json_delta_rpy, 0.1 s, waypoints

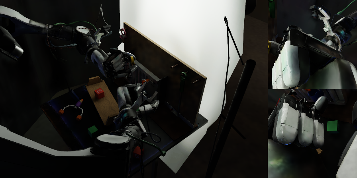R 529 -107 123, 78 -5 -62, -6 -100 1, 43, tips 36 105 66, 38 36 73, 24 73 2, 39 70 -12, 51 69 -27. L 537 3 219, 84 -46 -29, -50 -86 -9, 30, tips 11 -102 87, 10 -46 88, 14 -77 23, 30 -77 13, 48 -76 3. Camera 55 -595 775, 47 58 -67, 77 -63 0

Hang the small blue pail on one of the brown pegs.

{"right": {"position": {"x": -8.6, "y": 26.3, "z": -1.8}, "rotation": {"roll": 1.2, "pitch": 2.3, "yaw": -1.3}, "grip": 0.49, "thumb": {"thumb_x": 0.1, "thumb_y": -1.6, "thumb_z": -0.2}, "index": {"index_x": 0.0, "index_y": 0.7, "index_z": -0.2}}, "left": {"position": {"x": 3.2, "y": 7.7, "z": 9.1}, "rotation": {"roll": -2.4, "pitch": 2.0, "yaw": 2.7}, "grip": 0.00, "thumb": {"thumb_x": -0.2, "thumb_y": -1.3, "thumb_z": 0.3}}}
